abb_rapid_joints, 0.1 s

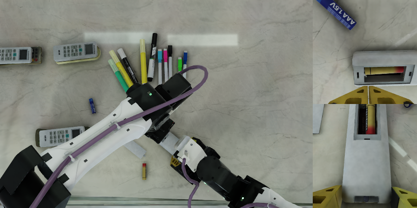R joints 56 84 13 30 3 4, 186 -58 13, 48 57 -67, 77 -64 0, 44. L joints -48 117 88 -62 0 -8, 252 22 51, -2 1 -100, -64 -77 0, 0. Camera 151 -1 847, 20 1 -98, 0 -100 -1
T_ROB_R: MoveAbsJ [55.6,83.9,12.7,29.5,3.4,3.8], vmax, fine, tool0;
T_ROB_R: g_MoveTo 44.1;
T_ROB_L: MoveAbsJ [-48.3,116.9,88.0,-61.8,-0.2,-8.3], vmax, fine, tool0;
T_ROB_L: g_MoveTo 0.0;

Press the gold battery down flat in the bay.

T_ROB_R: g_MoveTo 33.9;
T_ROB_L: MoveAbsJ [-49.0,116.0,88.8,-62.8,-0.8,-9.4], vmax, fine, tool0;
